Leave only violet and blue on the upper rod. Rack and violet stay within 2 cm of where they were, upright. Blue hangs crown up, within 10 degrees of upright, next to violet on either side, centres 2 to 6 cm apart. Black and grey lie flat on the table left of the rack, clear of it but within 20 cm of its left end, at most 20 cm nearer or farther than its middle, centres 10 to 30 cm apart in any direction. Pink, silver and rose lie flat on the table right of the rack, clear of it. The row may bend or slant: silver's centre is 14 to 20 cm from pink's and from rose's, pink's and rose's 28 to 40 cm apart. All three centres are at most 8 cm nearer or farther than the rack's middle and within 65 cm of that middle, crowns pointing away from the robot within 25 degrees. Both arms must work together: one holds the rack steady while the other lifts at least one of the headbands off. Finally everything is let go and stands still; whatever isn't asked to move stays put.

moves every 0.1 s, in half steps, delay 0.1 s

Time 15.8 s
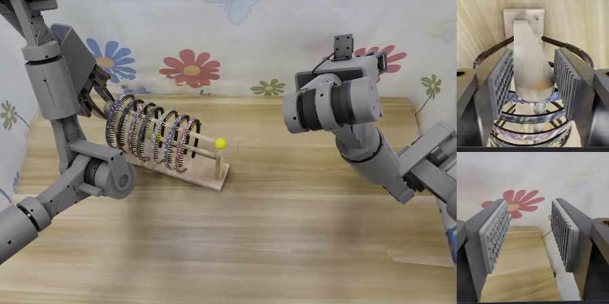C561 R554640368544549575587455479032e571644312 L433672368518598509532485593032e439646320

R428644437488468495500e534552474
R443642426484472495500e532546474
R459634419484474495500e530540476
R472622416482478497500e529536478
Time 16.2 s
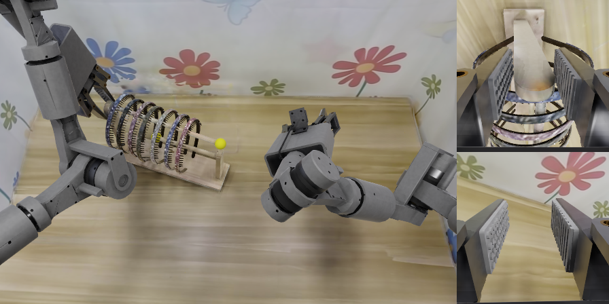C561 R541669353528556578588452503032e578654307 L433672368518598509532485593032e439646320

R485604421482482497500e523530480
R494584432486486497500e519524483
R499560448490492499500e513516487
R500534468494496498500e508510493
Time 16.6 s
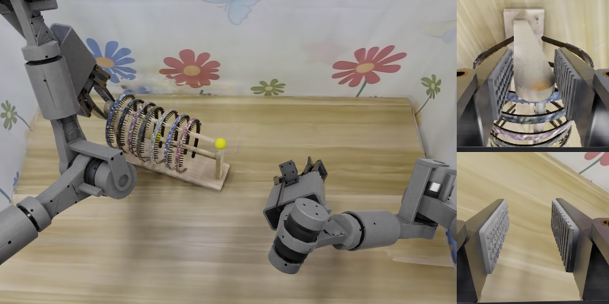C561 R538687339522564574586452517032e582659304 L433672368518598509532485593032e439646320

R499514488e504504496
R500504496
hold
hold
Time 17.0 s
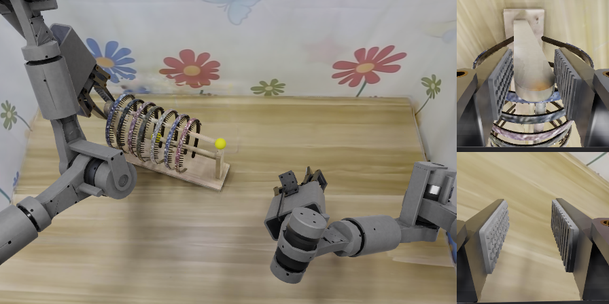C561 R539689337522565573585451518032e582659304 L433672368518598509532485593032e439646320

hold
R490498503502496502500e500496504
R460488509508488505500e493484513
R423474515517480511500e479466523
R391464513525470516500e470448534
R366460505527460518500e463434541
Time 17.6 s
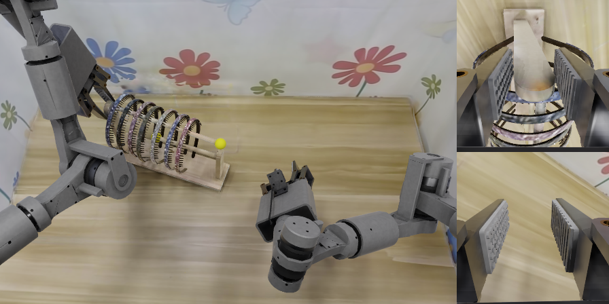C561 R527685340509558581586455523032e580654307 L433672368518598509532485593032e439646320

R355462492527454518500e457420541
R354472478525450518500e451408541
R366486467521448515500e450398535
R389504461517448509500e448392529
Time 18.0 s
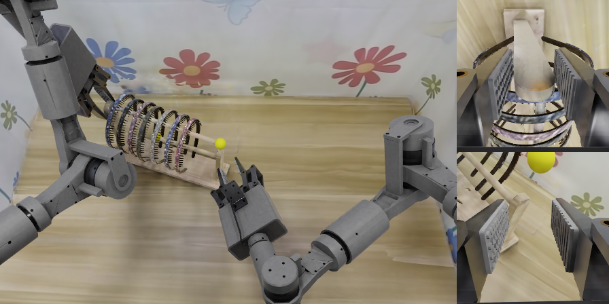C561 R493679336467540586579462548032e570635315 L433672368518598509532485593032e439646320

R416518465510452503500e449388521
R444530478508460497500e451392511
R472534494506466494500e454400503
R490532507503474492500e462408499
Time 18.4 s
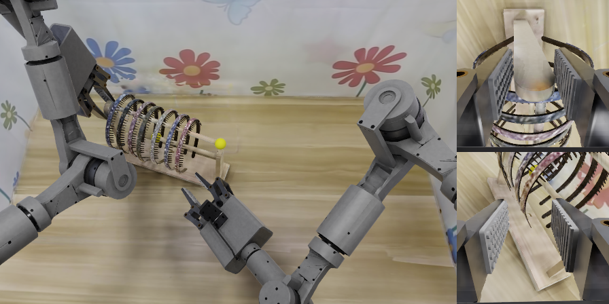C561 R479686330442537573561461569032e560614319 L433672368518598509532485593032e439646320

R505526518501482492500e468424494
R509518519501488492500e478442493
R507508516502494494500e486466495
R502502506e494486498
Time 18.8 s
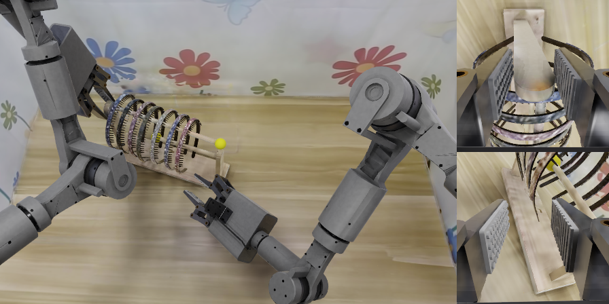C561 R481690333437539567553458574032e555601318 L433672368518598509532485593032e439646320

hold
hold
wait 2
R493504509
R485506517
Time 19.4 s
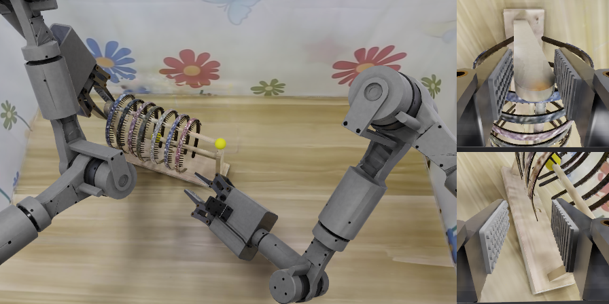C561 R480691334437540567552458574032e555601318 L433672368518598509532485593032e439646320

R483506521e529522514
R481506521e537530518
R493508516
R491506517500502500492
